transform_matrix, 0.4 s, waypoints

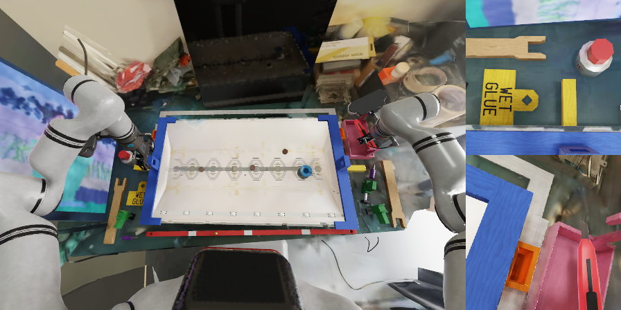R 454 -455 76, 22 -31 -93, 28 -89 36, 19. L 357 320 158, 0 15 -99, 100 0 0, 55. Camera 146 -4 750, 35 6 -94, 2 -100 -6
right matrix: 0.932 0.285 0.223 0.454 0.344 -0.888 -0.306 -0.455 0.110 0.362 -0.926 0.076; gripper: 0.019
left matrix: 0.001 1.000 -0.005 0.357 0.988 0.000 0.155 0.320 0.155 -0.005 -0.988 0.158; gripper: 0.055

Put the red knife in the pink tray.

right matrix: 0.926 0.297 0.234 0.454 0.359 -0.886 -0.293 -0.453 0.120 0.355 -0.927 0.061; gripper: 0.000
left matrix: 0.000 1.000 -0.005 0.357 0.988 0.000 0.155 0.321 0.155 -0.005 -0.988 0.158; gripper: 0.056
